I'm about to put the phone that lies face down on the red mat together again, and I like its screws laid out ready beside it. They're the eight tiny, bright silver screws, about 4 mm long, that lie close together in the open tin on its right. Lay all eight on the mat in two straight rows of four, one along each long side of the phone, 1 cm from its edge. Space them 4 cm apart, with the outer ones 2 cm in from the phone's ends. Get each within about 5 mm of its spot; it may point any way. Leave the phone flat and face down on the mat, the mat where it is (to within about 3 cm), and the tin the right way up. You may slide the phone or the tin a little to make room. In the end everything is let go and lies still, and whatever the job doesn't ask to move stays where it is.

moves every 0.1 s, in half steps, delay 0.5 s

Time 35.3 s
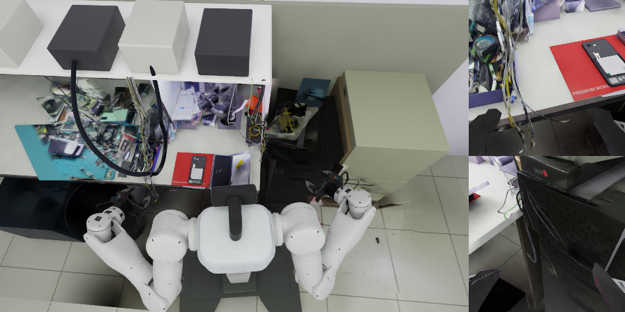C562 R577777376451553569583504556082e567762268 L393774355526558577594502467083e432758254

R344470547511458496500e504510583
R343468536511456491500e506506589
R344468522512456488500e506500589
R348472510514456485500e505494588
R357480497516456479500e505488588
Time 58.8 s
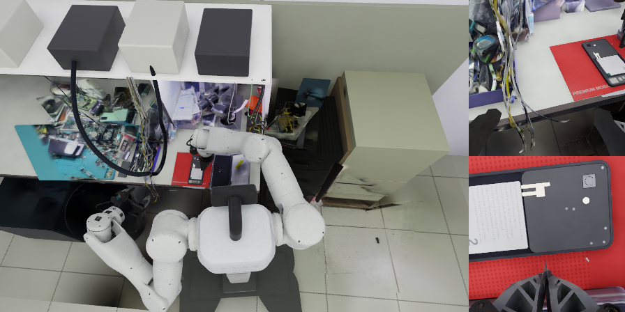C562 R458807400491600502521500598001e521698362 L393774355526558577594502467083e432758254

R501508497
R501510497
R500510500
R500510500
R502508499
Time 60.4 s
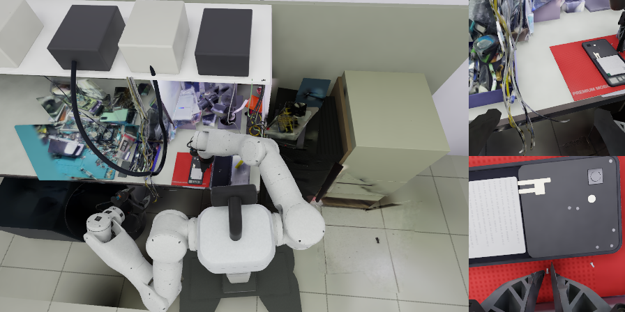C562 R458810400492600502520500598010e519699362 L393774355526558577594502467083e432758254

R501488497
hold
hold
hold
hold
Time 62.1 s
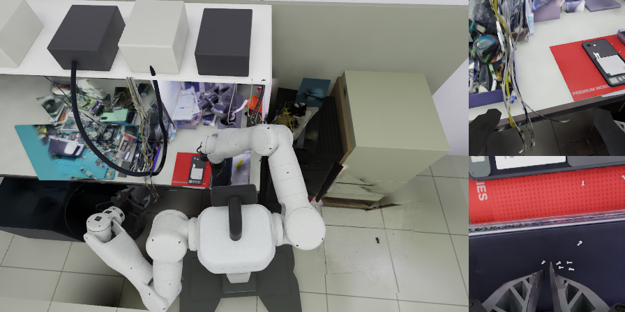C562 R475803388499600500520500598010e527682363 L393774355526558577594502467083e432758254

R497506499
R496508500
R497508502
R496508500
R497508502
R497508502e486502496
R498508501e486502496
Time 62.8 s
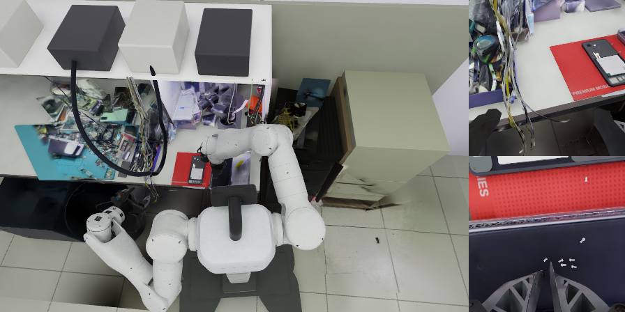C562 R475803388500600500520500598010e527682363 L393774355526558577594502467083e432758254

R500506504
R500506504
R499508503
R499508503
R499504503
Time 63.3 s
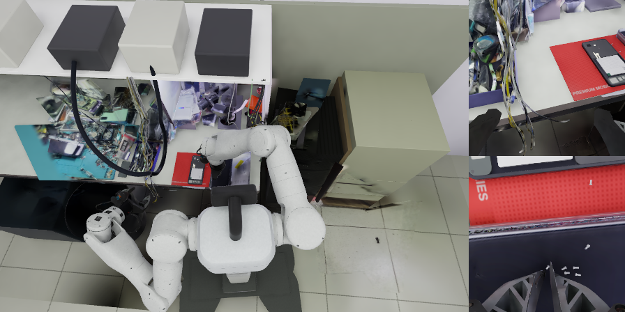C562 R474805388499600499520501598010e526684363 L393774355526558577594502467083e432758254

hold
hold
hold
R500502500502500499495
R500502500502500499495
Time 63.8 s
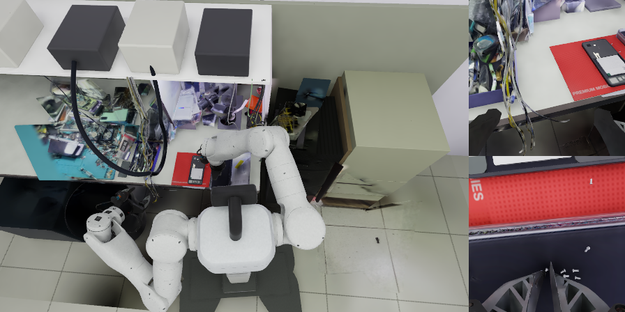C562 R474807388499600500520500598010e525684362 L393774355526558577594502467083e432758254

R501502502500500500495
R502502503
R502502503
R502502503
R502490503502500499508
R502478503
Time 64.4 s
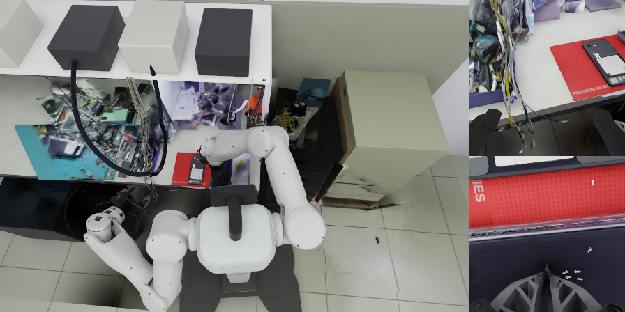C562 R474807388500600500520500598003e525684362 L393774355526558577594502467083e432758254

R501468502
R500480500
R499492498
R501498497
hold
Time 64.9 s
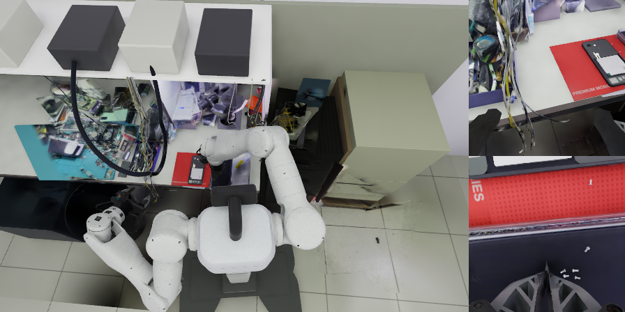C562 R474805388500600500520500598003e525684362 L393774355526558577594502467083e432758254

hold
R463502503500500504500e495520503
R397506509502498515500e480558505
R382508508502500520500e476568502
R436506500500502512500e487538501
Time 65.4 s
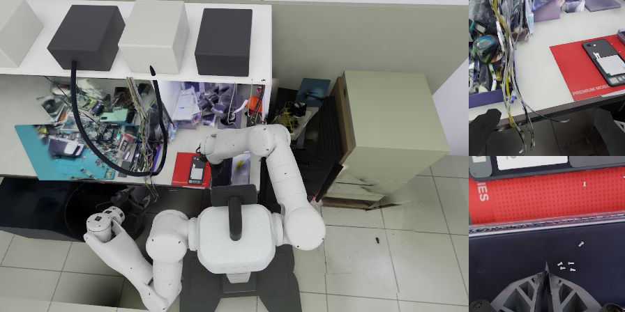C562 R474802388500600500520500598003e525683362 L393774355526558577594502467083e432758254

R485502502
hold
hold
hold
R498504501
R498510501
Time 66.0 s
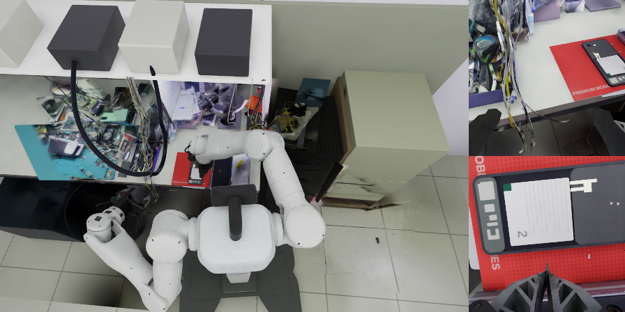C562 R457804390491600502520500598003e522691363 L393774355526558577594502467083e432758254

R500512500
R501512502
R501512502
R500510500
R500510500
R500510500
R500510500
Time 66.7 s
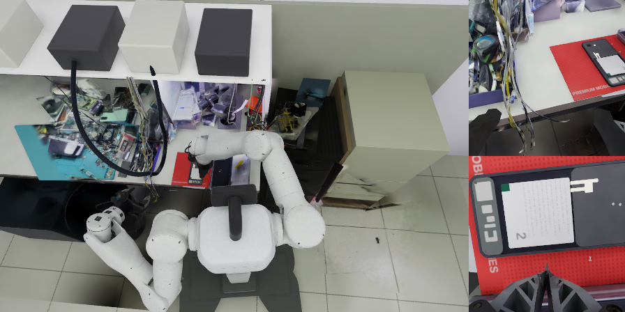C562 R457805390491600502520500598003e522692363 L393774355526558577594502467083e432758254

R500510500
R500510500
R500508500
R500508500
R500510500
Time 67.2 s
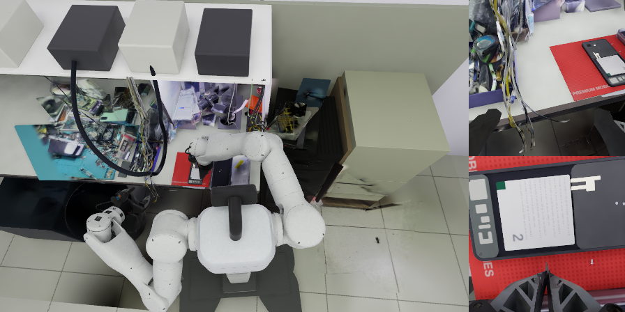C562 R457808390491600502520500598003e521694363 L393774355526558577594502467083e432758254

R500510500
R500506500
hold
hold
hold
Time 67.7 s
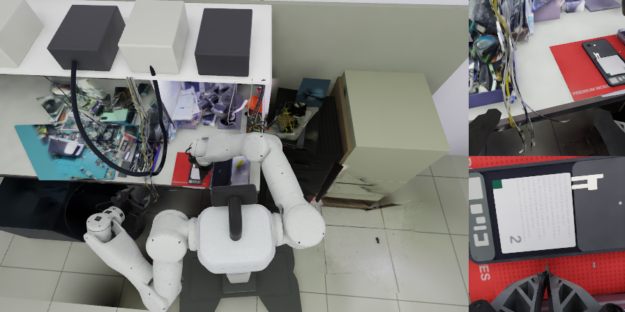C562 R457809390491600502520500598003e521695362 L393774355526558577594502467083e432758254

hold
R500500500500500500514
R500500500500500500507
R502492499
R502486499
R502476499
R502470499
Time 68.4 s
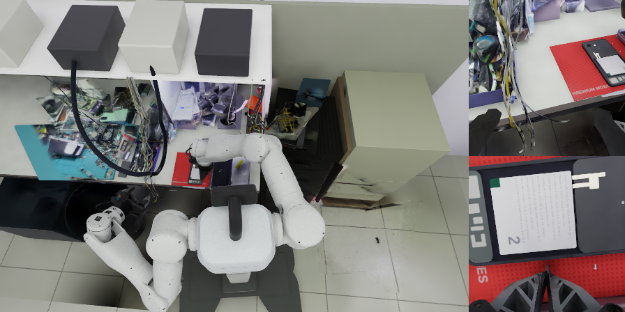C562 R457810390491600502520500598008e521696362 L393774355526558577594502467083e432758254

R503468501
R503474501
R501486502
R500494500
hold
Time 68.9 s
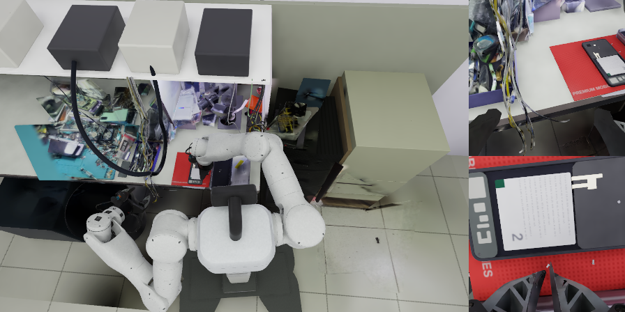C562 R457806390491600502520500598010e521693363 L393774355526558577594502467083e432758254

hold
R532498516499506494500e505494501
R587496542495516484500e519484505
R601494555497518483500e524484505
R554494538502510492500e514490504
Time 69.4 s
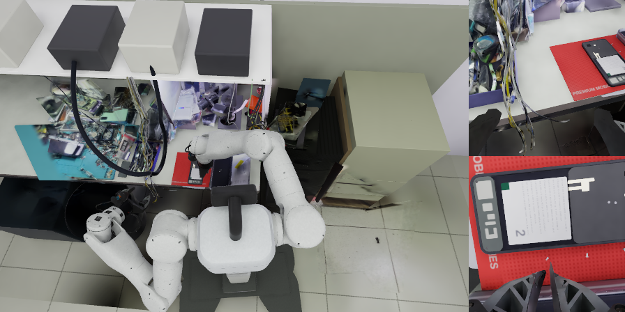C562 R458803390491600502520500598010e523690363 L393774355526558577594502467083e432758254

R512496509
hold
hold
hold
R500502500
R497506499
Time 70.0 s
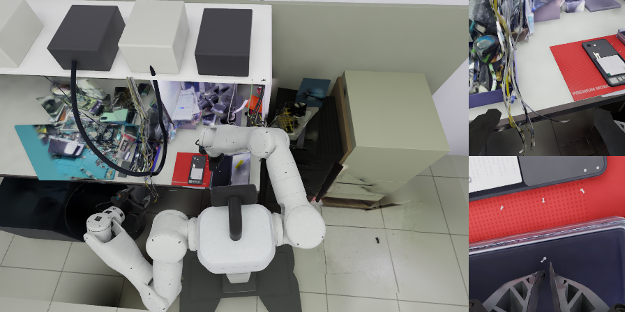C562 R472803397500600500529500596010e526688363 L393774355526558577594502467083e432758254

R497508499
R496508500
R497508502e483500494
R496508500e480498493
R500506504
R500506504
R499508503
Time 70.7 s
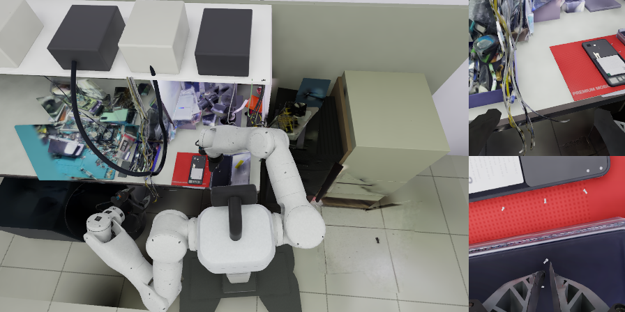C562 R472804397500600500529500596010e525689363 L393774355526558577594502467083e432758254

R500508500
R500508500
R500508500
R499504503
hold
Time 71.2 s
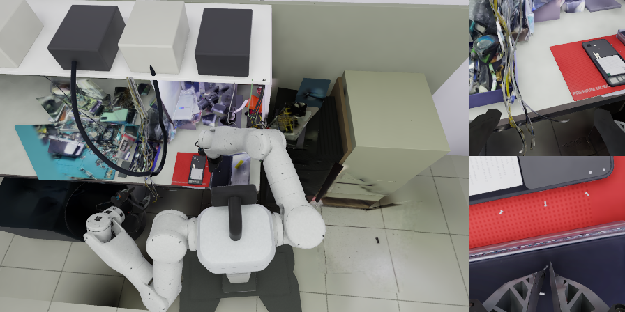C562 R471806397500600500529500596010e523689363 L393774355526558577594502467083e432758254

hold
hold
hold
R500502500500500500495
R500502500500500500495
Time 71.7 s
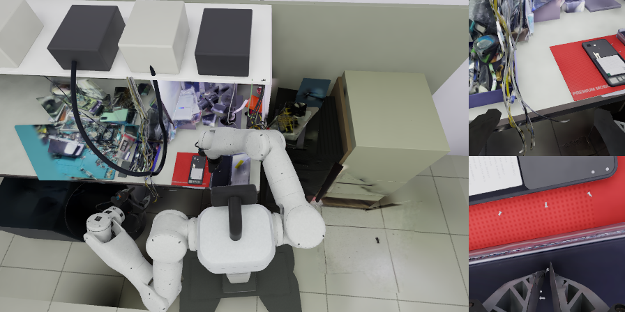C562 R471806397500600500529500596010e522690363 L393774355526558577594502467083e432758254

R501502502500500500495
hold
hold
hold
R504490502502500499508
R504478502
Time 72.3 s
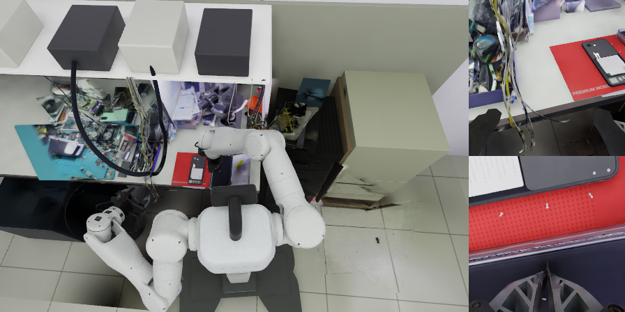C562 R471807397500600500529500596004e522690363 L393774355526558577594502467083e432758254

R500468500
R499478498
R499492498
hold
hold
hold
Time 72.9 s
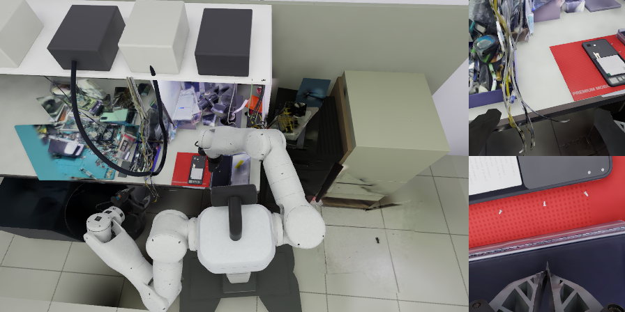C562 R471803397500600501529499596004e523688362 L393774355526558577594502467083e432758254

R468502465497488499500e485506495
R409508400497464499500e457514486
R390510374498456501500e449516481
R440506421497476502500e472508488
R488500484
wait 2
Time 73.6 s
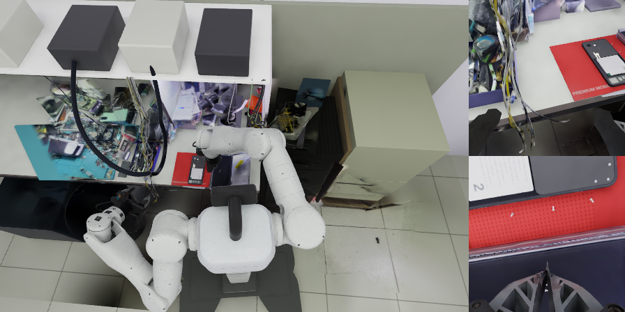C562 R464803390501600501518499598004e521687362 L393774355526558577594502467083e432758254

hold
hold
hold
hold
hold
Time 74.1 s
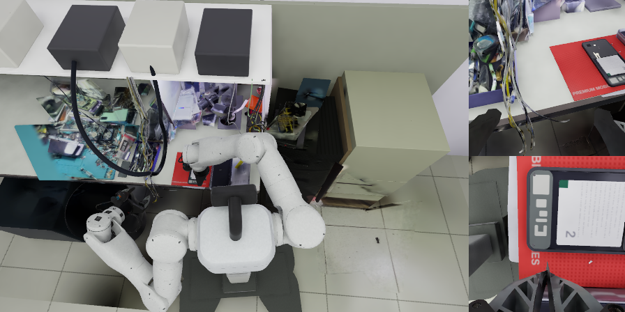C562 R456804380500600500507500600004e515689360 L393774355526558577594502467083e432758254

R500506500
R500510500
R501512497
R499512498
R499512498
R499510498
R499510498
R499510498
R500510496
R501510497
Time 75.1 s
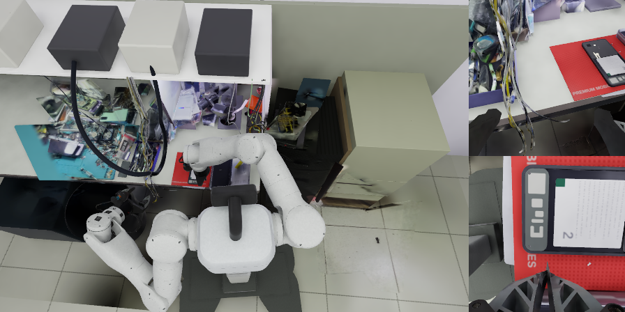C562 R456806380500600500508500600004e515691360 L393774355526558577594502467083e432758254

R499510498
R499510498
R498510497
R498510497
R500510496
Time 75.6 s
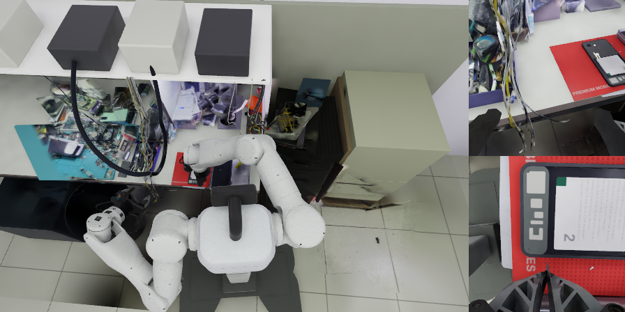C562 R456808380500600500508500600004e515692360 L393774355526558577594502467083e432758254

R501506497
hold
hold
hold
R499502498500500500514
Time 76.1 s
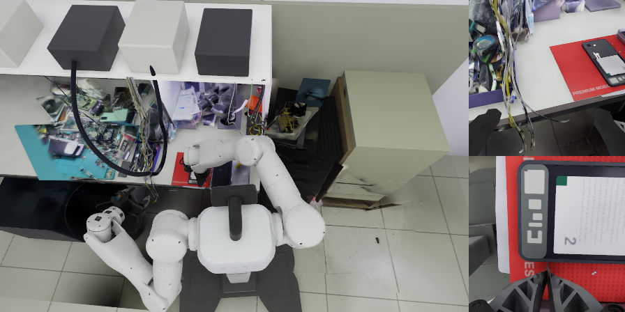C562 R456810380500600500508500600004e514694360 L393774355526558577594502467083e432758254

R499502498500500500508
R499494498
R500486496
R499474498
R500470500
R500468500
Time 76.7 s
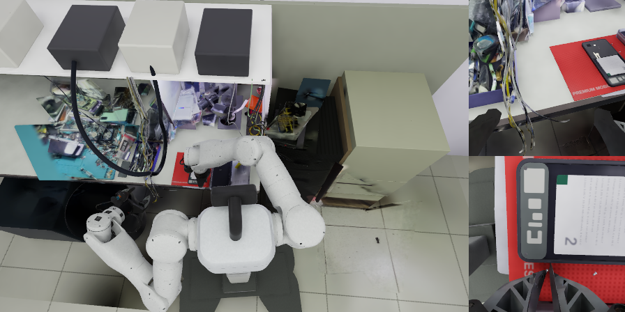C562 R456810381500600500508500600014e514693360 L393774355526558577594502467083e432758254

R500474500
R500486500
R502496499
hold
hold
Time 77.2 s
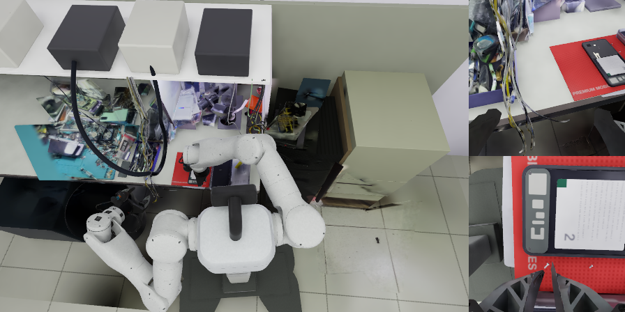C562 R456805380500600500508500600013e515691360 L393774355526558577594502467083e432758254

hold
R502500508503496501500e503496501
R506500526506488506500e505490501
R518502547508476509500e513482502
R537500560508464507500e518476503
R557500555505454501500e520474502
R579498544501450495500e520472502
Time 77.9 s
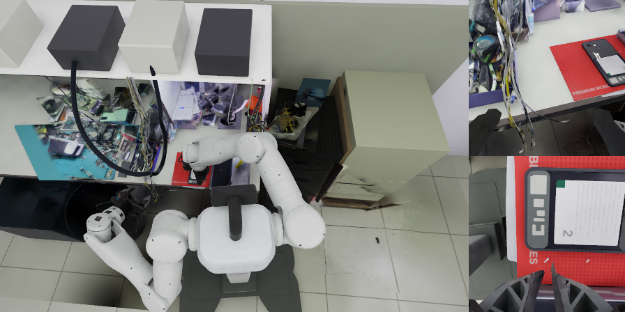C562 R456803381500600500506500600013e516688360 L393774355526558577594502467083e432758254

R593496532498454489500e519472501
R586494521495462487500e516478500
R560496511496478489500e509486499
R525498507500492496500e504494500
R505500501
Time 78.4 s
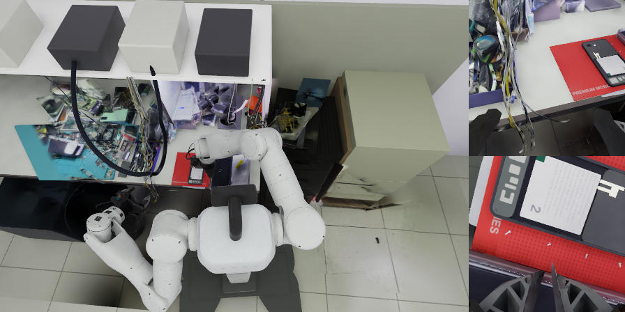C562 R466803392494600503470495595013e519684360 L393774355526558577594502467083e432758254

hold
hold
hold
R498502501
R497506499
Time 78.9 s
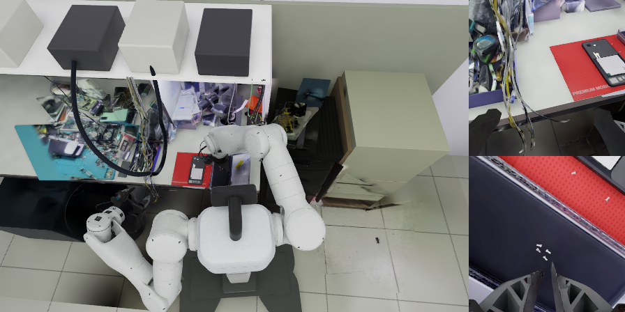C562 R478803395500600500453500588013e522680360 L393774355526558577594502467083e432758254

R496508498
R496508498e515516510
R497508499e518518511
R493508495
R494506497
R497506502
R497508502
R498508501e514516508
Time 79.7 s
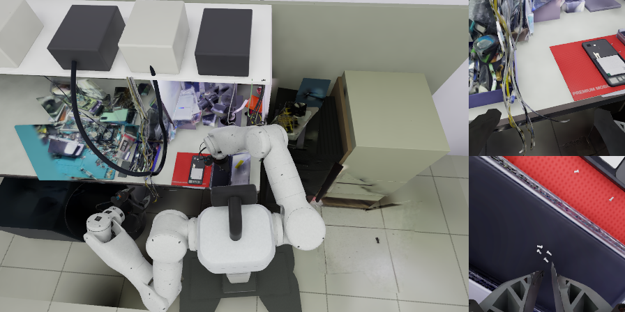C562 R478804395500600500452500588013e523682361 L393774355526558577594502467083e432758254

R500508500e517518509
R496506498
R497502499
hold
hold
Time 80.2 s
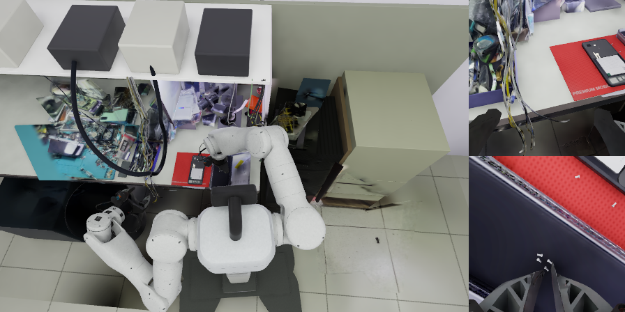C562 R477806395501600501452500588013e524684362 L393774355526558577594502467083e432758254

hold
hold
R497502499
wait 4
R499502498500500500495
R499502498500500500495
R499502498500500500495
hold
hold
hold
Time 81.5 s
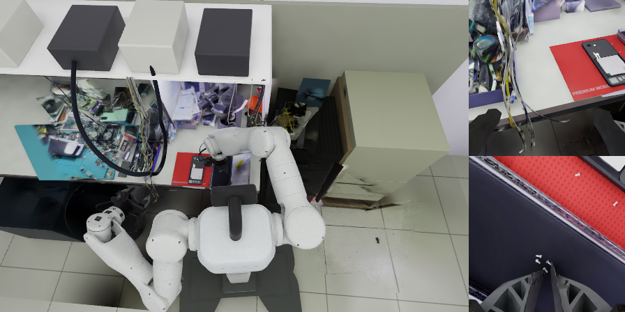C562 R477807395500600500453500588009e526686363 L393774355526558577594502467083e432758254

hold
R500488500500500500508
R499476498
R500468500
R501480502
R501492502
Re509504504
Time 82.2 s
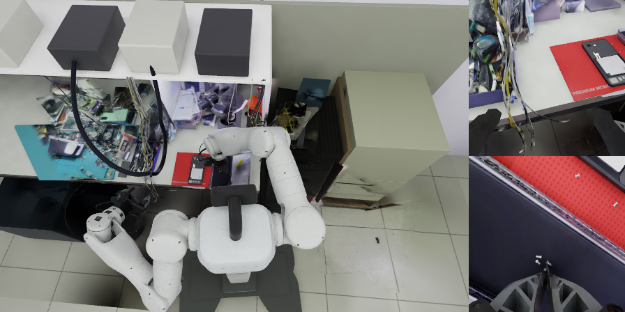C562 R477806394500600500453500588004e526685363 L393774355526558577594502467083e432758254

Re509504504
hold
hold
hold
hold
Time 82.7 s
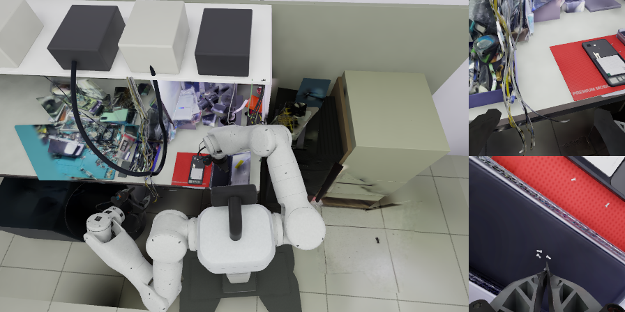C562 R477802395500600500452500588004e527683363 L393774355526558577594502467083e432758254

hold
hold
hold
hold
R484502505500504504500e498508501
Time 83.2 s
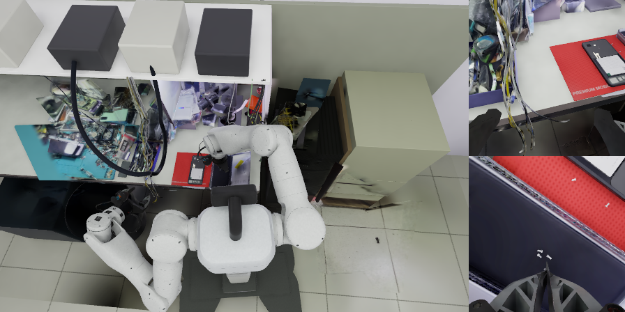C562 R477802394500600500453500588004e527684363 L393774355526558577594502467083e432758254

R445508516502514515500e490526503
R397512534503528529500e480548502
R367512545503538537500e472566500
R361508555501546541500e467576496
R374504557497550539500e467578491
R400502558497550534500e471572487
R429502546495542528500e479556487
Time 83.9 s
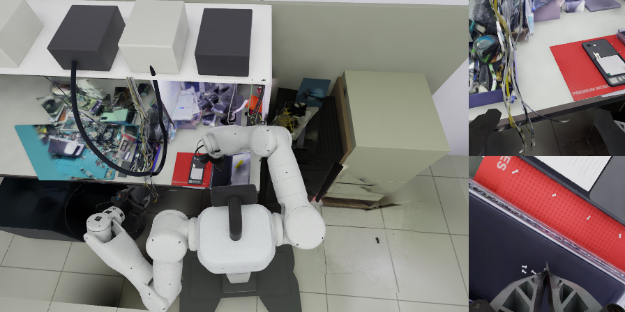C562 R466804397489599501463495593004e526689363 L393774355526558577594502467083e432758254

R463504528497526515500e485536490
R487502514499510505500e493516495
R496500505
R498498504
hold
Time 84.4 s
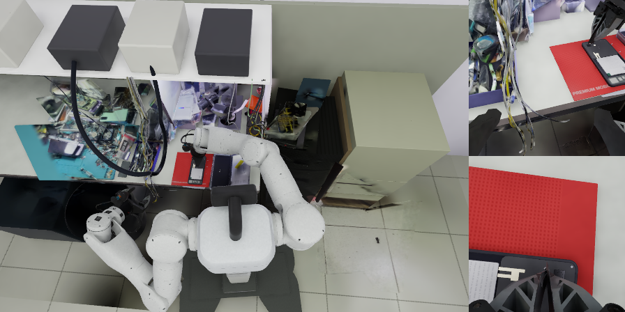C562 R437805411460591510507492599004e519704362 L393774355526558577594502467083e432758254

hold
hold
hold
hold
R500504500
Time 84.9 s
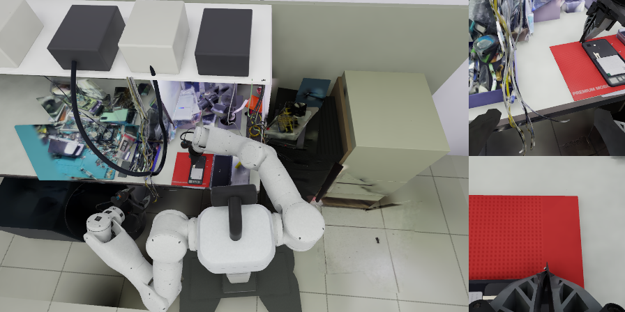C562 R435805412459590512511493599004e518708361 L393774355526558577594502467083e432758254

R500508500
R500510500
R500508500
R501508502
R501508502
R500508500
R500506500e507512500
R500506500e508514502
R499506498
